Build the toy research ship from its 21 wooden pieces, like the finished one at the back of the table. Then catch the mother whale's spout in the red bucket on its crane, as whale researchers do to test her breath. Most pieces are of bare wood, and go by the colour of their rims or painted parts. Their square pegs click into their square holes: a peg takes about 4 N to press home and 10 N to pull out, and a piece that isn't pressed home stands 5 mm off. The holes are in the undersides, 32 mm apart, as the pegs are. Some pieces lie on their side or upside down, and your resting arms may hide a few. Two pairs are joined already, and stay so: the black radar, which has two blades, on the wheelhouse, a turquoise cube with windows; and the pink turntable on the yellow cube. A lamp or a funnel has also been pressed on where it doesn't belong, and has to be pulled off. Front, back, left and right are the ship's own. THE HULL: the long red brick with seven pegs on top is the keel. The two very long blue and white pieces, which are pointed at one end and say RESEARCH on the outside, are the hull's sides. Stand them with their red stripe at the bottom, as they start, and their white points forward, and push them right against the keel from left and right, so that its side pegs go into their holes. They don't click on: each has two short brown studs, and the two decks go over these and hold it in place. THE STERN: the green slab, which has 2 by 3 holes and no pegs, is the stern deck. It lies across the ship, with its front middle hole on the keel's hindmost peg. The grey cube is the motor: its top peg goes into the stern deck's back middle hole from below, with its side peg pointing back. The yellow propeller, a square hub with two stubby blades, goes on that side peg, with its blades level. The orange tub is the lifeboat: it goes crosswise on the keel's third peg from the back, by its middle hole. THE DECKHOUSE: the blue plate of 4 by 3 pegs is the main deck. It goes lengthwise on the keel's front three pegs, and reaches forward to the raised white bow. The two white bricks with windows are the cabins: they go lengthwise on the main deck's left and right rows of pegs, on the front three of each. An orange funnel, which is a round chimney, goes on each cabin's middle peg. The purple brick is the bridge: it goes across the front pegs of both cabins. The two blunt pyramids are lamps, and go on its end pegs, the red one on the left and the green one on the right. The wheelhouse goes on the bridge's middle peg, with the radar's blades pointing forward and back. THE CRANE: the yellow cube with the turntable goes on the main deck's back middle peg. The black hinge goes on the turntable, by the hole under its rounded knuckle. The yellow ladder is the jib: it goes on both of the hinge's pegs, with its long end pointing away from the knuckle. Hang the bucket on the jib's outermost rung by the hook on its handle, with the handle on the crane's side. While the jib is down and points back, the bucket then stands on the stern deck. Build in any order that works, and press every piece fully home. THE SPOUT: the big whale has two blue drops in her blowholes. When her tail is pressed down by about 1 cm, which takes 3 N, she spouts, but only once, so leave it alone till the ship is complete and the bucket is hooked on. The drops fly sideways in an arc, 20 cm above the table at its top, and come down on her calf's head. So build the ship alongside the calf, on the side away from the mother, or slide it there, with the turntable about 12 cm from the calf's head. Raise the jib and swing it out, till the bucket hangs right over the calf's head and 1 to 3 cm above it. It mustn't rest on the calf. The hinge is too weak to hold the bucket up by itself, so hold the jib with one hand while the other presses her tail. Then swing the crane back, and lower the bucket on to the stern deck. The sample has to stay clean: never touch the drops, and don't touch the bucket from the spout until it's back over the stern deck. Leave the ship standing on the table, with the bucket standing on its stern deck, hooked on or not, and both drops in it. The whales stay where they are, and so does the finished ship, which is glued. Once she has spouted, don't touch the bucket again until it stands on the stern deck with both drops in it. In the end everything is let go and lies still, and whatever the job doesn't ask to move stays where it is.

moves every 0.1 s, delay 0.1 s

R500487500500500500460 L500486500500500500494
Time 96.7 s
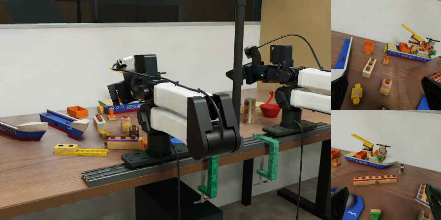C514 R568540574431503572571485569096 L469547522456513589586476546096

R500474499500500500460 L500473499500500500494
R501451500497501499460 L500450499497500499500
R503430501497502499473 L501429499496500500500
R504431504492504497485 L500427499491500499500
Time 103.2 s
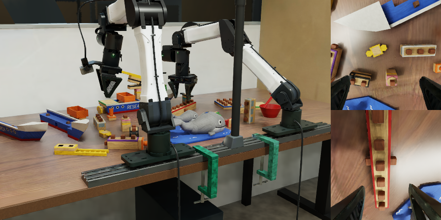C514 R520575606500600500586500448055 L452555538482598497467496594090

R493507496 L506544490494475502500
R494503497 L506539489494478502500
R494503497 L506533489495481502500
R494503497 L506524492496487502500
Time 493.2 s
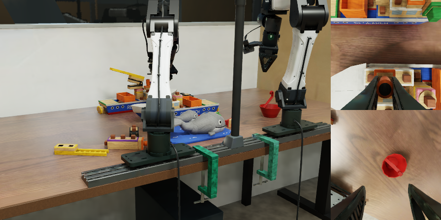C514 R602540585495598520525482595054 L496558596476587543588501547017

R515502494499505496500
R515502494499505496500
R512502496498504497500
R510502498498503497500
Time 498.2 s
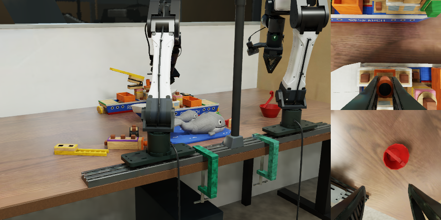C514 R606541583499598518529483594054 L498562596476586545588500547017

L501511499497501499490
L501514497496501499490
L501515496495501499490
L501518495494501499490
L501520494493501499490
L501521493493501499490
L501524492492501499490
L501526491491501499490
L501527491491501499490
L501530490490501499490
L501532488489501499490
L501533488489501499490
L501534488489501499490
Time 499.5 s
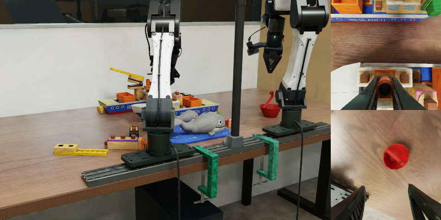C514 R606541583499598519529482594054 L498562596476586545588500547017

L501536486488501499490
L501537486488501499490
L501540484487501499490
L501543483486501499490
L501544482486501499490
L500500500500500500490
hold
L500503497
L500503497
L500504497
L500505498
L500506497498500499490
L500507498
L500510496496500499490
L500513494495500499490
L500517493494500498490
L500520491493500498490
L500523490492500498490
L500526488491500498490
L500529487490500498490
L500532486489501498490
L500535484488501498490
L501539483487501498490
L501541481486501498490
L500545479485501498490
L500548477484501498490
L500551475483501498490
L500553473482501499490
L500556471480501499490
L500560469479501498490
L501560469479501498490
L500563466478501498490
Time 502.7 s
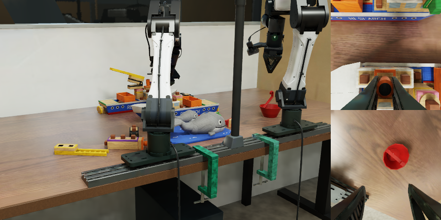C514 R606541583499598519529482594054 L498563596476586544588501547017

L500566464477501498490
L500565465477501498490
L501564466477501498490
L500563466478501498490
L501563466478501498490
L500564466477501498490
L501564466477501498490
L500563466478501498490
L501564466477501498490
L501563466477501498490
L501564466478501498490
L500565465477501498490
L501563466477501498490
L501563466478501498490
L500500500500500500490
hold
L500506496
L500507495497500500490
L500505495497500500523
L500504495497500500523
L500503496497500499515
L501502498
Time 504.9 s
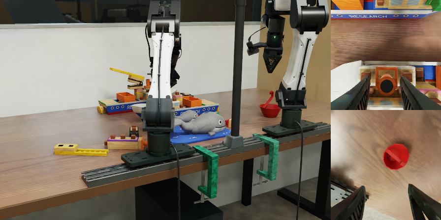C514 R606541583499598519529482594054 L497563595475587543588502547039

R494500503502499500500 L502498498
R489500506503498501500 L503494497
R480499511505497502500 L504490497
R472499513507496503500 L505486497
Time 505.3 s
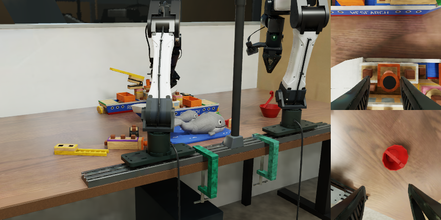C514 R605541584499598520528481594054 L497564593475588540588503547039

R464499514508495504500 L505481498
R459499512508495505500 L505476499503500499500
R464500509506496505500 L504473500504500499500
R463501505505497506500 L505466500506500499500
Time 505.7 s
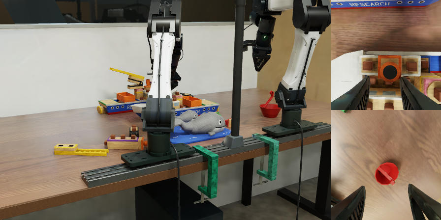C514 R592539590492595531520471594054 L499565590475590536588505547039

R460501504505497507500 L505462500507500499500
R455501502505495508500 L505459499507500499500
R455502498504495508500 L502455495506498499516
R454503495502495509500 L499451493505497499516
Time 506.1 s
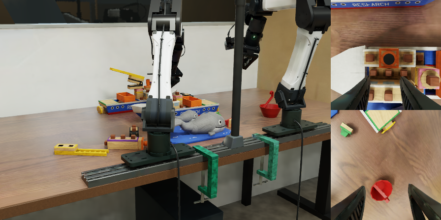C514 R579536592483591539515463592054 L500559587475590536588506546047

R454504493502495509500 L497446493506496498508
R455504490501496509500 L492442492507494498500
R457505486500495509500 L488441489507492497500
R458506484499495509500 L484442487507491497500
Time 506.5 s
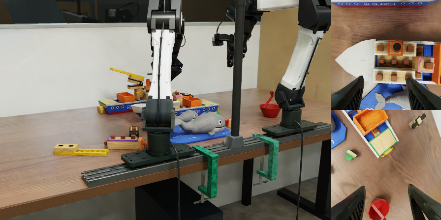C514 R563534592471586543512458590054 L499548581475591533586506550055

R471508487498497506500 L486454493507493498500
R471508484497497506500 L482456491507491497500
R467506482498496507500 L478457485505490497500
R461505479498494509500 L475452480505488497500
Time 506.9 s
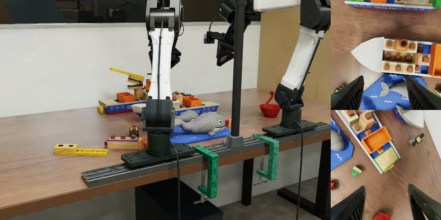C514 R553532588462582543509457590054 L496539576474592530583506556055

R473508483497497506500 L480457488507491497500
R474509480496497506500 L481458486507490497500
R470507477497496507500 L480462478505489497500
R464505473497494508500 L477462472504487496500
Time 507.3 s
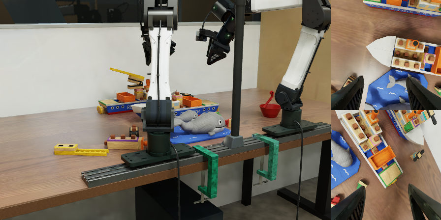C514 R544531584454578542508457590054 L492531571472592528578505562055

R476507479496496505500 L482465481506490497500
R477507477496496505500 L483468480507490497500
R473505474496495507500 L484473475505489496500
R467503468496493509500 L480474467503487496500
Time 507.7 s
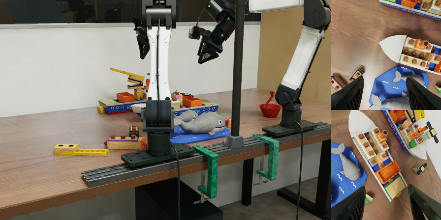C514 R533528578443573538505457590054 L486524562471593524571504571055

R469504465494493508500 L481478465503486496500
R470504462494493508500 L483482465503486496500
R470504461493493508500 L485488464502486495500
R473504460493493507500 L486493465501486495500
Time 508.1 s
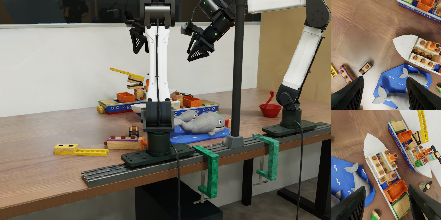C514 R522525567432566532501458591054 L481519551470593521561502579055

R475505460492493507500 L488496467500487495500
R475505459492493507500 L490498468500488496500
R476506458492493506500 L491501467500487496500
R477507457492493506500 L491503465500486496500
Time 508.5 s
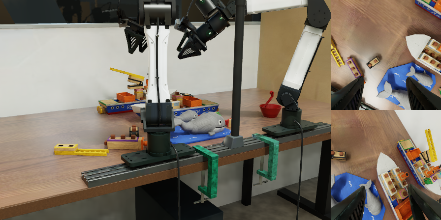C514 R513522557424561524498461592054 L478519542470594516552502585055

R481508461492494505500 L492503468500487496500
R482513471493496503500 L492512468500487496500
R482519480494497501500 L493520467500486495500
R482523485495498499500 L493524469500486495500
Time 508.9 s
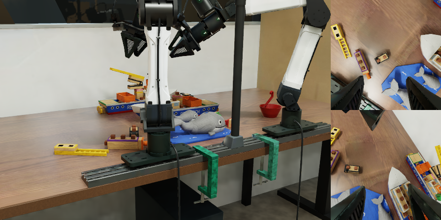C514 R505521547418555516494465593054 L475523530471595509539503592055

R490521488496498498500 L495527474501487496500
R496515490497499498500 L496532478501488497500
R500510492 L497536479501489497500
R500510492 L498524485501492497500
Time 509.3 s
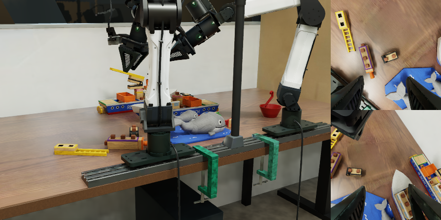C514 R502524546418556514493466594054 L473535522471596505529503596055

R500510493 L499523484501492497500
R500510493 L499526483502492497500
R501509495 L499533477500491497500
R501506497 L499523484500493497500
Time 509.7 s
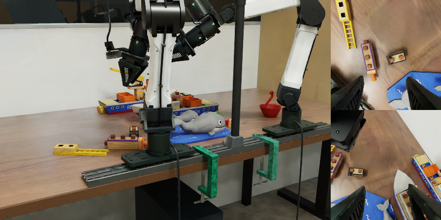C514 R502526544419557513493468594054 L473545517472596503522504597055

R500503499 L500523484500493497500
R500501499 L500527482501492498500
L502533476501491497500
L501522483501493497500
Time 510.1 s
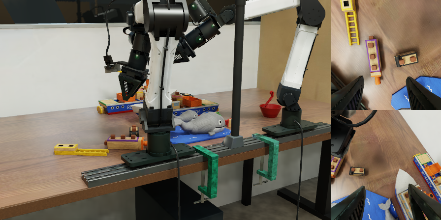C514 R502526544419557513493468595054 L473555511473596500517504599055

L501522484501493498500
L501523486501493498500
L501525483500493498500
L500521486501494498500
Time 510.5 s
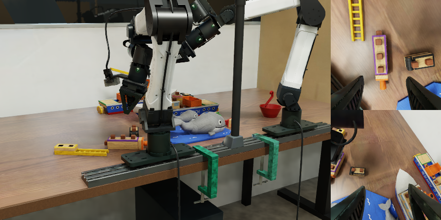C514 R502526544419557513492468595054 L474562506474596499512505599055

L500512491501495498500
L499510494501496498500
L498511497501497498500
L499512496501497498500
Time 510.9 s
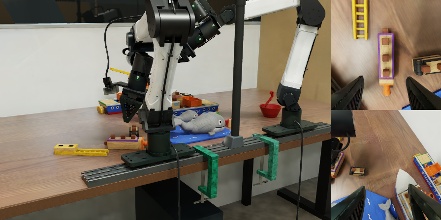C514 R502526544419557513492468595054 L474567503474596498509505600055

L499510496
L499509497
L499508498
L499508498
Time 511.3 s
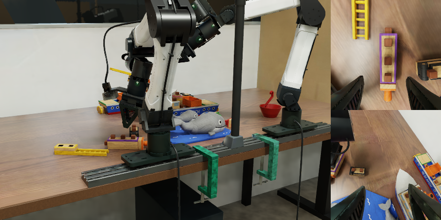C514 R502526544419557513492468595054 L473571502474597498507504600055

L499508498
L499505498
L500503498
hold
